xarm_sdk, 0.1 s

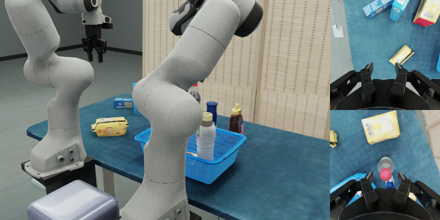R 548 85 246, -1 0 -100, 91 -42 -1, 62. L 318 479 319, 0 -1 -100, 12 -99 1, 54. Camera -589 -802 633, 69 64 -34, 68 -73 0
right.set_servo_cartesian([548.2, 85.3, 245.7, -179.7, 0.3, 64.9])
right.set_gripper_position(619)
left.set_servo_cartesian([318.0, 479.1, 318.6, 179.7, 0.3, 6.9])
left.set_gripper_position(541)

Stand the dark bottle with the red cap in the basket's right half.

right.set_servo_cartesian([548.6, 86.3, 237.2, -179.7, 0.2, 64.8])
right.set_gripper_position(620)
left.set_servo_cartesian([317.9, 479.0, 318.6, 179.6, 0.3, 6.9])
left.set_gripper_position(536)
